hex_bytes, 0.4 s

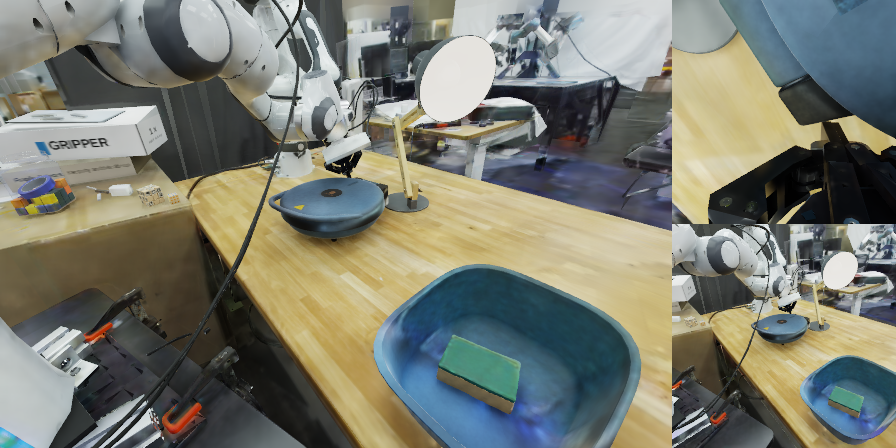R 20 340 944, 23 91 34, -94 30 -18, 0. Camera 423, -3 48 88, 100 6 0

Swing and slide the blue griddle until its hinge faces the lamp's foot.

8567AF80481A827866FE7
